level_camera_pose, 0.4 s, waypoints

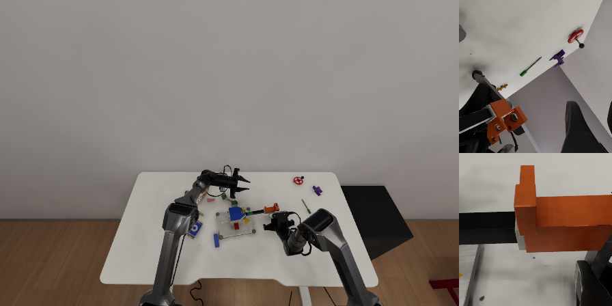R 204 974 445, -15 56 82, 99 2 16, 10. L 73 869 562, 86 48 15, 17 -55 82, 26. Camera 1019, -1 75 67, 100 2 0
R551744361485556582599502516010 L518717390586548515517445582026

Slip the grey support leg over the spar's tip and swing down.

R551746363485557580598502517009 L518717390587548514517445582026
